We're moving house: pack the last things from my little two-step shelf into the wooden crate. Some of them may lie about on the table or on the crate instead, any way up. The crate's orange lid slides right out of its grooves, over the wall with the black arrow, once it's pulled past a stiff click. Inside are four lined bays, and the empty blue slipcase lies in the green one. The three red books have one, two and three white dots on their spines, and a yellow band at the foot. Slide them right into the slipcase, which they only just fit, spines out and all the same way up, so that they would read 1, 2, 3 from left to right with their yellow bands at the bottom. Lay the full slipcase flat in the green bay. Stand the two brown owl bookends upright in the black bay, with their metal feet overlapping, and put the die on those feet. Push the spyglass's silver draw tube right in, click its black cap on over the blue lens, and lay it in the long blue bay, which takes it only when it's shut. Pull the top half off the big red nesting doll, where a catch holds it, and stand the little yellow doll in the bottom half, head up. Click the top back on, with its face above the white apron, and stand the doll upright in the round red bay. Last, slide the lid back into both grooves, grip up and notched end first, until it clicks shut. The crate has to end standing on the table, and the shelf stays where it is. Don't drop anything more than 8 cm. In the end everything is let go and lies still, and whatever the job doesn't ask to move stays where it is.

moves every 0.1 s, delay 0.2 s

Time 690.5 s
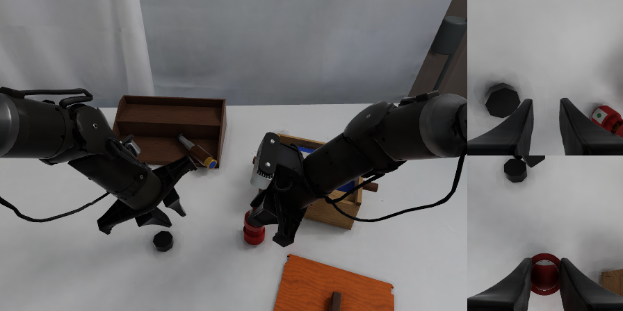C543 R505605327438578510521504598022 L472610330536591520581459542022

R517502486486498509490
R512510488488498509490
R506510491492498507490
R502506492495498504490
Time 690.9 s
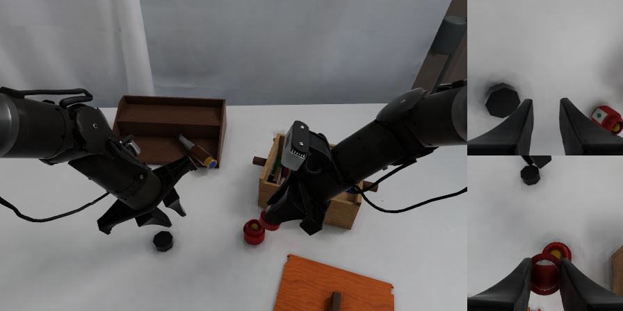C543 R511603325431572499520521596022 L472610330536591520581459542022

R499503492497498502490
R499501492
R499501493
R499501493
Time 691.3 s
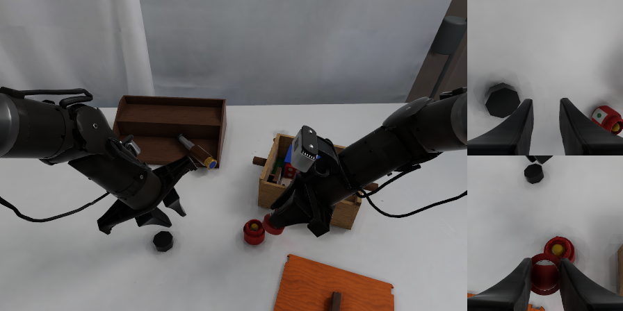C543 R512604325429570496518524595022 L472610330536591520581459542022

R499502494
R500501496
R500501498
hold
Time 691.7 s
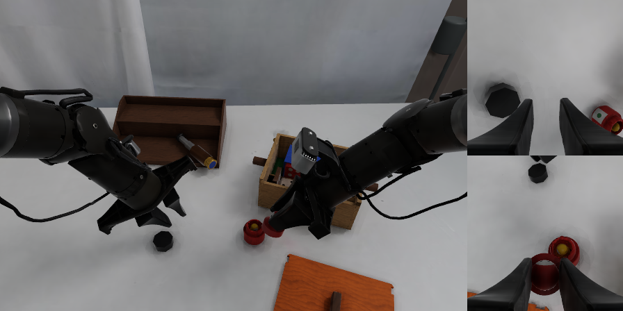C543 R512605323428569495517525595022 L472610330536591520581459542022

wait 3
R494502507501501498490
R488504515501501496490
R484504521502501496490
R483503523503501496490
